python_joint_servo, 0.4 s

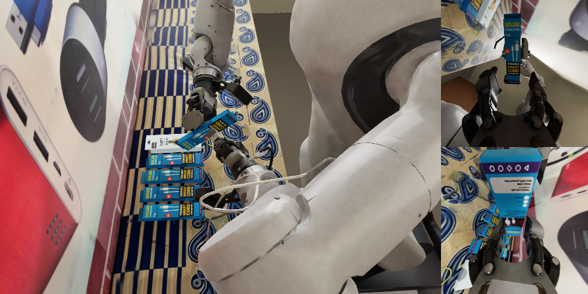R joints -163 47 109 -106 -71 35 -37, 308 -75 165, 14 96 -23, 58 11 81, 41. L joints 172 53 -119 -125 -95 -48 5, 259 -9 201, 35 -90 -25, 60 1 80, 61. Camera 288 519 797, -4 -65 -76, -100 5 0
right.servo_j([-2.836, 0.815, 1.896, -1.846, -1.232, 0.613, -0.646])
right.gripper.move(0.041)
left.servo_j([3.006, 0.933, -2.079, -2.186, -1.655, -0.834, 0.096])
left.gripper.move(0.061)

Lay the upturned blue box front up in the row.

right.servo_j([-2.854, 0.829, 1.894, -1.876, -1.166, 0.650, -0.649])
right.gripper.move(0.034)
left.gripper.move(0.062)
